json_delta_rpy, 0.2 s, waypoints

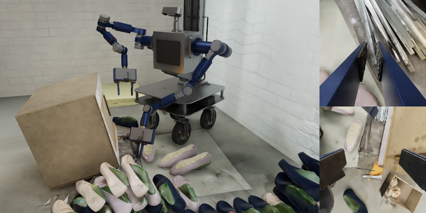R 361 -149 383, 30 33 -90, 89 -44 14, 86. L 536 150 84, 51 24 -82, 41 -91 -1, 14. Camera 1574 1257 960, -70 -63 -34, -67 74 0

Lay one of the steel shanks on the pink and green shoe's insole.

{"right": {"position": {"x": 0.1, "y": 0.0, "z": 0.0}}, "left": {"position": {"x": -0.8, "y": 3.3, "z": 0.0}, "rotation": {"roll": 0.1, "pitch": 0.0, "yaw": -0.1}, "grip": 0.12}}
